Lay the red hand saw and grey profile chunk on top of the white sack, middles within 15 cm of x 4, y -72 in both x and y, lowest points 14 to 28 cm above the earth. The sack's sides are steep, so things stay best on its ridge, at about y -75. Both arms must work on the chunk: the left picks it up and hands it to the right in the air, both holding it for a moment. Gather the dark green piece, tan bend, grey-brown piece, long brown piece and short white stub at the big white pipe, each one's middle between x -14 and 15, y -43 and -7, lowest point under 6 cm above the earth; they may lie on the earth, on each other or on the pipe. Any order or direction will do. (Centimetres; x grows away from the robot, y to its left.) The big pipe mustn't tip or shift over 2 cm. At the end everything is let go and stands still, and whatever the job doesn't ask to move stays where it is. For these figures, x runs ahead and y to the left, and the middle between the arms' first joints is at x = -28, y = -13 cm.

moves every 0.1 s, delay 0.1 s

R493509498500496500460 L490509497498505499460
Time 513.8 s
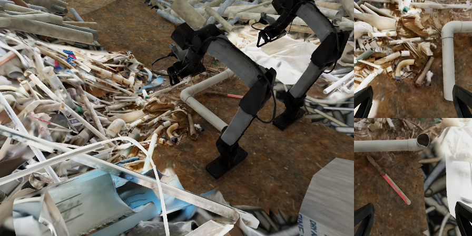C543 R613632534471590533579503561098 L506631452473589537581500559098

R486518495501492501460 L480518493495510498460
R475534491502486501470 L464535488491519496460
R466539488504480503491 L454548486488528494479
R458543488507476505495 L448556485487535493489
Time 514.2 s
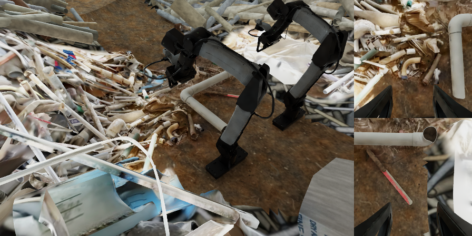C543 R609642532471592528575503566052 L498637448478592532585502553045

R453546490508473507500 L446559485487540494500
R450549491508473508500 L446557486488542497500
R448548492508474509500 L445553485489542500500
R448548493509474510500 L444553484489541502500
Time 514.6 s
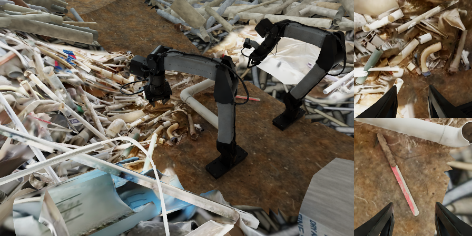C543 R598662526465591520556503583050 L479658442497598521597498524039

R447550494508475510500 L443555481487539503500
R451549495506477509500 L446555480487536503500
R454544496506478509500 L451553479487533503500
R461530498506482510500 L461541482489527503500
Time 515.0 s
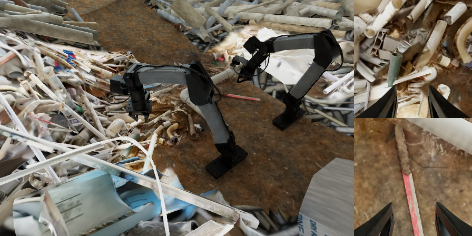C543 R585684522457589512533503594050 L459680437501600507599500485039

R467521499505485509500 L469530485491522502500
R476507500504490508500 L482515490494515501500
R484501499503493506500 L492505493497509500500
R490498497501495504500 L500501495498505498500
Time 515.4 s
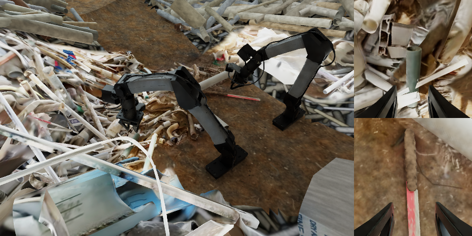C543 R578690523452587512524500597050 L450687435498600500595502469039

R494499495500496503500 L502500495499502498500
R495500494499496502500 L503500496
R496500494499496502500 L504501496499500497500
R497500494499497501500 L504501496499500497500
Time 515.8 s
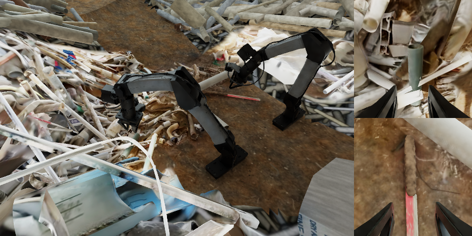C543 R577689523449585512522499597050 L450687434497600500594503466039

R499501496 L504501497500500497500
R500501497 L505502498500500497500
L505503499
L503502501
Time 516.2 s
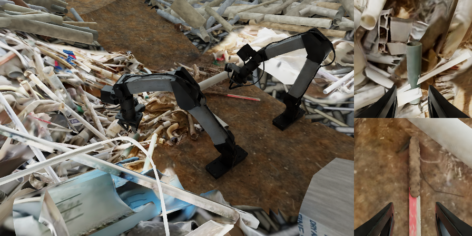C543 R576689522448585510520500598050 L450687433499600499594501466039

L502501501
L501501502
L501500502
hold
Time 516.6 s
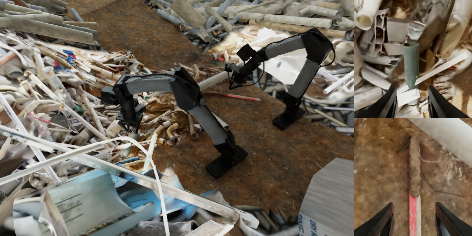C543 R576689522448585510520500598050 L451688433500600499594500466039

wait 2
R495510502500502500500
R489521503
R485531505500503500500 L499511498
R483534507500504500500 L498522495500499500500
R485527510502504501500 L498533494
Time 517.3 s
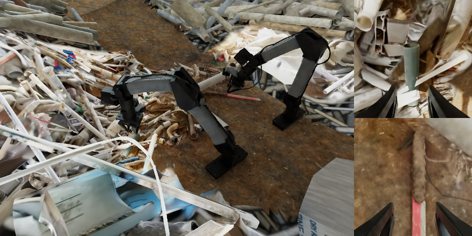C543 R574697520450586508519502598050 L451689433500600499594500466039

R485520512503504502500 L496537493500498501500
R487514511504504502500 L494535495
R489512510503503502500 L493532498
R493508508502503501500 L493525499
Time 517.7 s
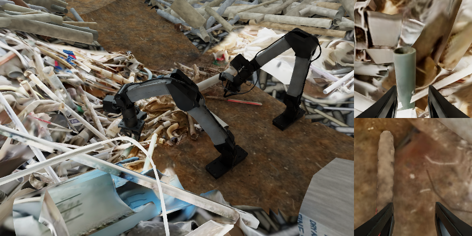C543 R570703522449586509520502598050 L452698431502600499594498467039

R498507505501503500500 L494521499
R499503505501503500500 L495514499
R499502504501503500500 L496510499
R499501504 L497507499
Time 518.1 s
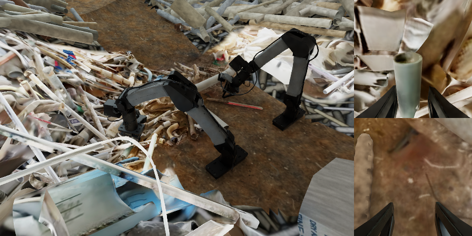C543 R569705522448585509521502598050 L451703432500600499595499467039

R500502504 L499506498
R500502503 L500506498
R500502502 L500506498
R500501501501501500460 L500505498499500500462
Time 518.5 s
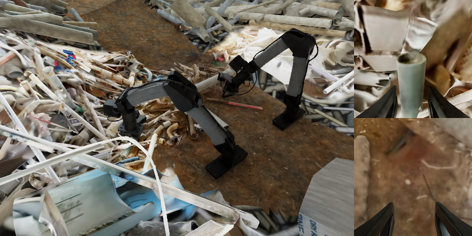C543 R569705523449585511523501597050 L450704432499600500595500467039

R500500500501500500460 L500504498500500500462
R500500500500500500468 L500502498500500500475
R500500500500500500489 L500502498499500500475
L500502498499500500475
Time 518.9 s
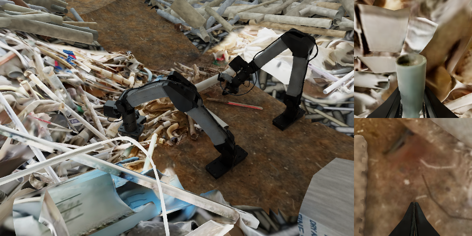C543 R569706523449585512523500597001 L450704432500600500595500467027

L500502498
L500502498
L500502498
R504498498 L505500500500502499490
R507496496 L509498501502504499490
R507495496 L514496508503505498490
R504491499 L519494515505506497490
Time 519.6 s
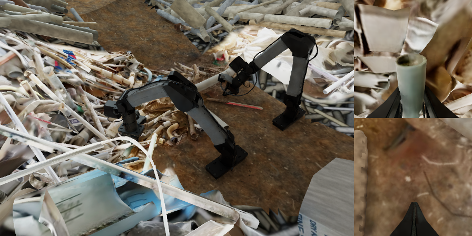C543 R570706522450586511523501597000 L450704432498600501594502467027

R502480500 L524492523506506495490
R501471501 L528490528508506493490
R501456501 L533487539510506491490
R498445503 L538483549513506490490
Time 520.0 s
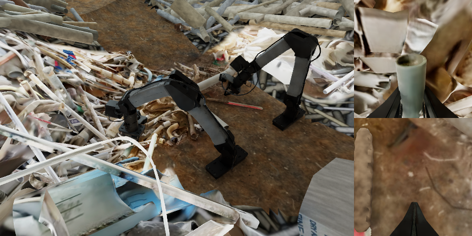C543 R571704521450586511523501597000 L451704433496600502594505466027

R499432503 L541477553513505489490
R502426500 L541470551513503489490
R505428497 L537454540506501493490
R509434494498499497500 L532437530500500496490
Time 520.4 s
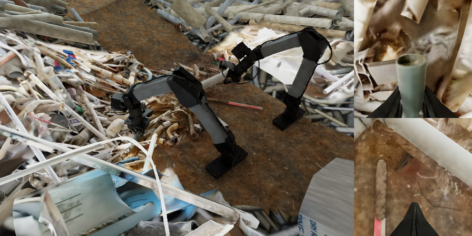C543 R568683524447583514523499597000 L458702444502600508592501461027

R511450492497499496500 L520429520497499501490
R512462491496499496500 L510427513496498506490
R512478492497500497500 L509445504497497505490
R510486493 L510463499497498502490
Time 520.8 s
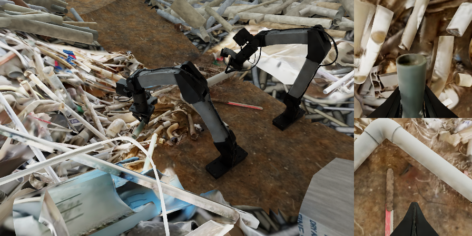C543 R568668524448584513523500597000 L463690451503600506592500460027

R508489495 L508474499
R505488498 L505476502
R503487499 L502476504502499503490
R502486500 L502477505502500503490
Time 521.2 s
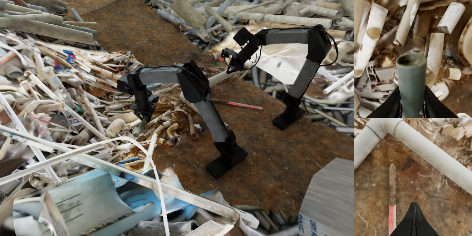C543 R570669522451586511523501597000 L465687450505600502592497462027

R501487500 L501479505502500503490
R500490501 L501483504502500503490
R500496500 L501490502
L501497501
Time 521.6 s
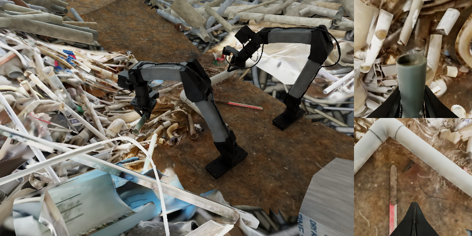C543 R570665522449585512523500597000 L465682451501600503592500462027

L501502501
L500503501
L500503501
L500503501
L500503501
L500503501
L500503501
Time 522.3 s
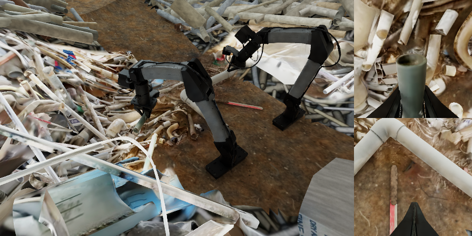C543 R570665522449585512523500597000 L465681451501600504592500462027

L500503501
L500503500
R502512492500500499540 L500503500
R503524484500500499540 L500503500
R507545471500500499536 L500503500
R507557462500500500511 L500503500
R503559464502502501506 L500502500
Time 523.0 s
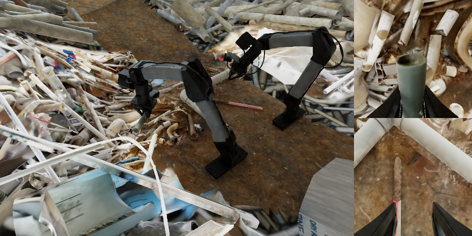C543 R573675515451586509521502598046 L465681451501600504592501462027

R496555472503503503500 L500502500
R484545490505504505500 L500502499
R477539503505505506500
R474534511505505505500
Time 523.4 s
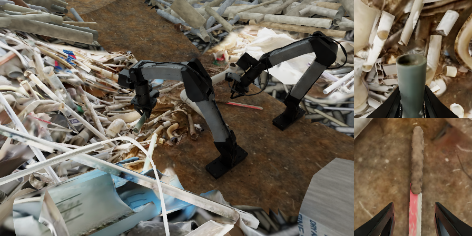C543 R575694504452587507519503598049 L465681451501600504592501462027

R478531510504504504500
R483524508503503503500
R487519506503503503500
R492513503502502502500
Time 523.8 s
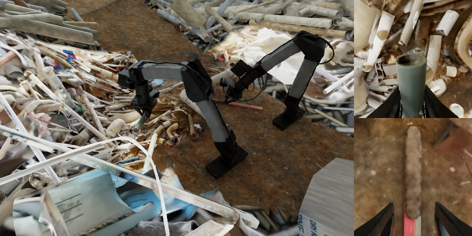C543 R570702507450586509521502598049 L465681451501600504592501462027

R496510501
R499508499
R501509498
R502510498
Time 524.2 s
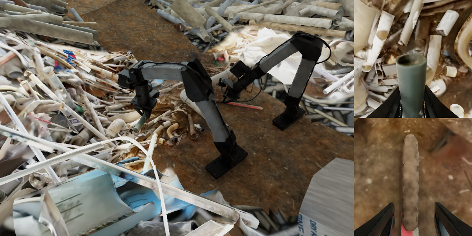C543 R567703508447584511521501598049 L465681451501600504592500462027

R503511497500502497500
R503509497500502497500
R502505499
R501501501500501500460
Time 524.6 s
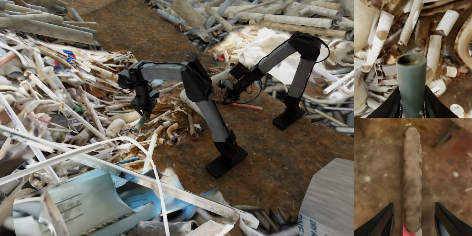C543 R568705507449585511522501598049 L465681451501600504592500462027

R501500501500500500460
R501501500500500500468
R501501501500500500480
R501500501500500500480
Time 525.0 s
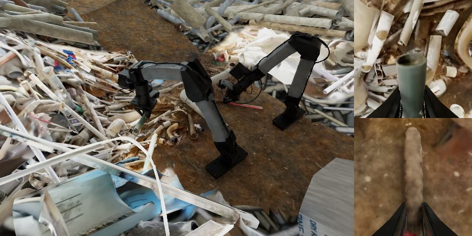C543 R568705507448585511522501597021 L465681451501600504592500462027

R501500501500500500480
R500490500
R500480500
R500464500
R499448501
R496428503
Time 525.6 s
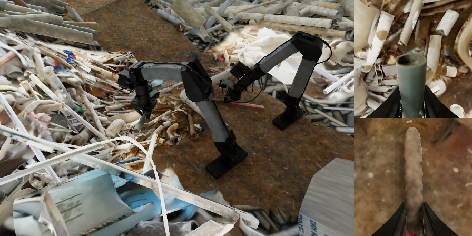C543 R569702506450586511523501597021 L465681451501600504592500462027

R498419501
R503423499
R508431496499500497490
R512449494498500495490
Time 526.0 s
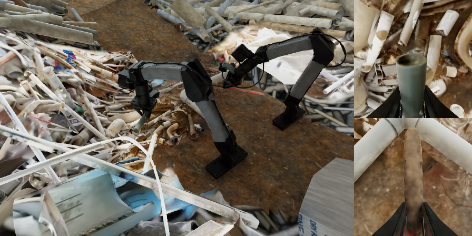C543 R565678509445583513523499597021 L465681451501600504592500462027

R513460493498500495490
R512475494498500496490
R510483495
R507487496
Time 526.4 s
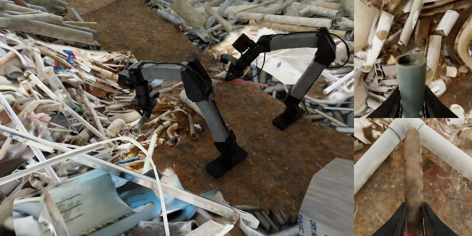C543 R567669507450586511523501597021 L465681451501600504592500462027

R504486498
R501484499
R500483500502500503490
R499484500502500503490
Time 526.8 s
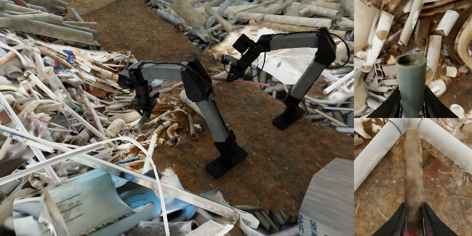C543 R568669507451587510523501597021 L465681451501600504592500462027

R499489500
R500496500
hold
hold
